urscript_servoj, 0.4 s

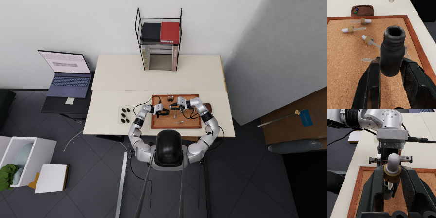R joints -69 -55 44 9 57 21 65, 304 -15 208, -4 93 -37, 100 5 1, 19. L joints -48 35 -28 17 -25 14 -72, 302 8 103, -3 -93 -37, -100 3 1, 22. Camera -28 23 1045, 36 2 -93, 1 -100 -1
servoj([-1.2123, -0.9612, 0.7598, 0.1608, 0.9905, 0.3674, 1.1290]) # right
rq_move(196) # right
servoj([-0.8306, 0.6180, -0.4913, 0.2981, -0.4413, 0.2512, -1.2554]) # left
rq_move(186) # left

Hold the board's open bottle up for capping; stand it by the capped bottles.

servoj([-1.2196, -0.9434, 0.7561, 0.1424, 1.0048, 0.3823, 1.1011]) # right
rq_move(255) # right
servoj([-0.8889, 0.5786, -0.5125, 0.3601, -0.4266, 0.2302, -1.2915]) # left
rq_move(255) # left
